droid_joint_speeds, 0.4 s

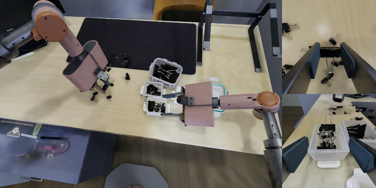R joints 124 -80 -99 -52 78 87 -94, 480 -126 45, 0 90 -44, 100 0 1, 64. L joints -135 -92 144 -67 -48 93 54, 520 110 65, -14 -21 -97, -96 28 8, 31. Camera 293 -95 569, 39 11 -91, 13 -99 -6

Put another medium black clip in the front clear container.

[0.00, 0.00, 0.00, 0.00, 0.00, 0.00, 0.00, 0.24, 0.08, -0.19, -0.13, -0.07, 0.26, 0.12, -1.55, 0.67]
